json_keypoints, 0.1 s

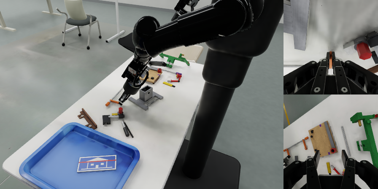R 403 -280 215, 38 29 -88, -26 -88 -40, 53. L 425 173 24, 47 6 -88, -12 99 0, 9. Camera -76 807 677, 41 -69 -60, -86 -52 1
{"right": {"points": [358.0, -314.3, 320.5, 412.8, -247.5, 229.5, 393.8, -311.8, 200.3]}, "left": {"points": [369.1, 166.5, 129.9, 423.6, 187.6, 24.1, 427.0, 159.2, 24.1]}}

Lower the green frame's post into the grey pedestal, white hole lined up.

{"right": {"points": [294.2, -358.9, 284.2, 362.5, -288.8, 207.0, 349.2, -345.7, 173.1]}, "left": {"points": [359.4, 162.5, 128.1, 411.1, 193.1, 22.2, 418.6, 152.2, 22.2]}}
